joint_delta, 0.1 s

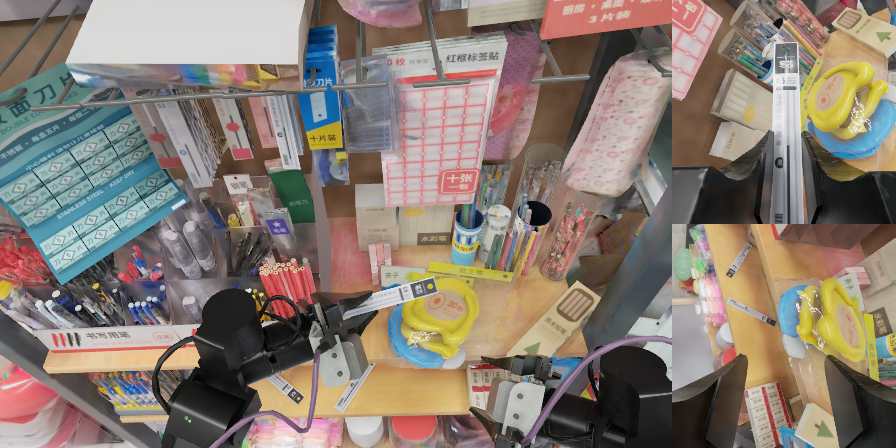R joints 12 42 79 -66 -49 -54, 131 -92 386, 41 85 -32, 84 -22 49, 63. L joints -18 51 81 -37 44 49, 207 58 458, 46 -88 -10, -67 -28 -68, 21. Camera -128 10 1065, 61 13 -78, 8 -99 -10

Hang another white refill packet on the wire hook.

R660425314708638682501 L507467487627391391489
